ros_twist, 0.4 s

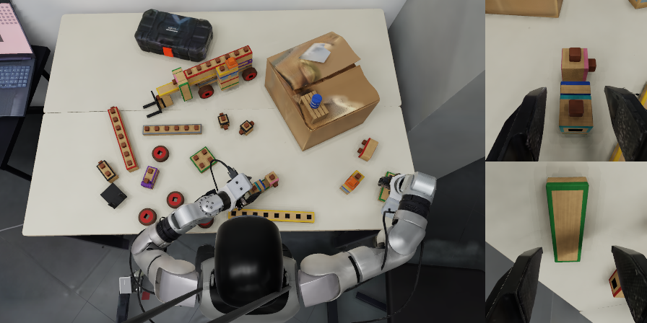R 258 -423 53, 25 -9 -96, 41 91 2, 55. L 260 -22 83, 46 -74 -50, -85 -52 -1, 45. Camera 14 3 1034, 32 0 -95, -2 -100 -1

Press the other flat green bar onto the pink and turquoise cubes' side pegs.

right_twist: {linear: {x: 0.000, y: -0.001, z: 0.002}, angular: {x: 0.00, y: 0.00, z: 0.00}}
right_gripper: {position: 0.056}
left_twist: {linear: {x: 0.000, y: 0.000, z: 0.000}, angular: {x: 0.00, y: 0.00, z: 0.00}}
left_gripper: {position: 0.047}
